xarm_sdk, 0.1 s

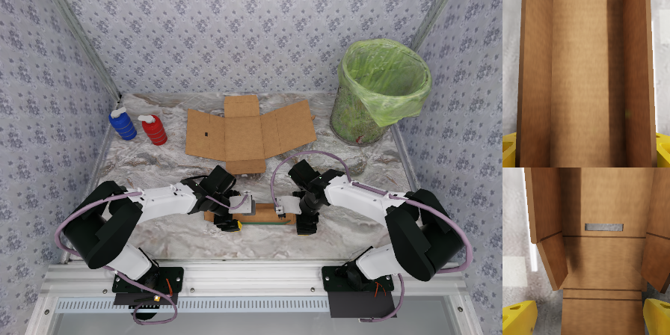R 185 -152 20, -1 17 -99, 100 -1 -1, 73. L 196 44 14, 2 -51 -86, -100 1 -3, 63. Camera -112 -1 853, 50 0 -87, 0 -100 -1
right.set_servo_cartesian([185.3, -151.7, 20.2, -179.4, -9.8, 89.6])
right.set_gripper_position(669)
left.set_servo_cartesian([195.9, 44.0, 14.2, -177.8, -30.7, -91.7])
left.set_gripper_position(579)

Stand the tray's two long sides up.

right.set_gripper_position(679)
left.set_servo_cartesian([186.2, 51.6, 6.3, -180.3, -28.8, -90.6])
left.set_gripper_position(437)
